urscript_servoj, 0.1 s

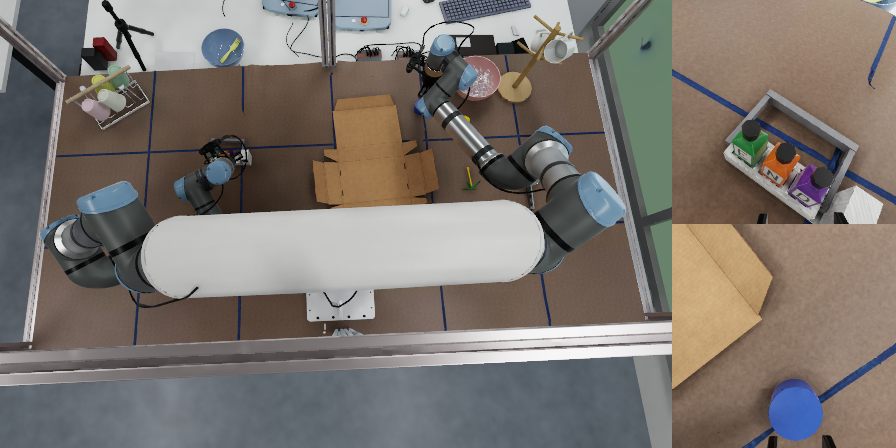R joints 63 -44 57 -78 128 -19, 748 -387 117, 0 0 -100, 81 -58 0, 34. L joints -36 -92 -111 -114 -84 -95, 499 419 111, 50 11 -86, 47 -87 16, 50. Camera -148 13 1628, 24 0 -97, -5 -100 -1
servoj([1.1026, -0.7756, 0.9984, -1.3698, 2.2356, -0.3284]) # right
rq_move(156) # right
servoj([-0.6335, -1.6089, -1.9403, -1.9860, -1.4706, -1.6641]) # left
rq_move(109) # left

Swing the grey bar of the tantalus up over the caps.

servoj([-0.4408, -1.5159, -1.9418, -2.2404, -1.1467, -1.3198]) # left
rq_move(110) # left
